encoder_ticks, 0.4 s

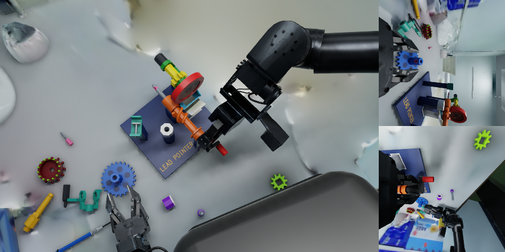R joints -61 -47 91 -96 52 -52 17, 295 -56 147, -22 60 -77, -27 72 64, 23. L joints 18 33 -54 -74 13 -49 52, 259 204 54, 99 4 -12, 4 -100 -1, 47. Camera 164 42 907, 23 -9 -97, -36 -93 0
1356,1517,3081,950,2637,1461,2236,23,2256,2425,1437,1202,2192,1491,2644,47

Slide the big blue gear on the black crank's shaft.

1355,1519,3079,954,2637,1464,2236,0,2243,2420,1438,1207,2203,1497,2634,47
